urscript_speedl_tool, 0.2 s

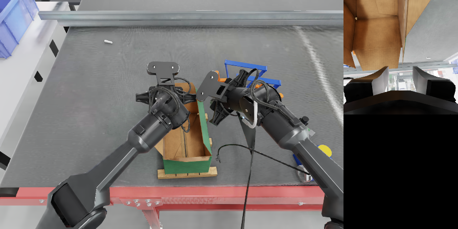R 138 514 423, -18 72 67, -52 51 -69, 26. L -24 516 437, -9 64 76, -100 -8 -5, 42. Camera 746, 0 82 57, 100 1 0

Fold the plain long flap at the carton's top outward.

speedl(in_tool([-0.009, 0.000, -0.006, -0.01, -0.02, 0.01]), a=5) # right
rq_move(175) # right
speedl(in_tool([-0.001, -0.003, -0.003, 0.00, 0.00, 0.00]), a=5) # left
rq_move(129) # left
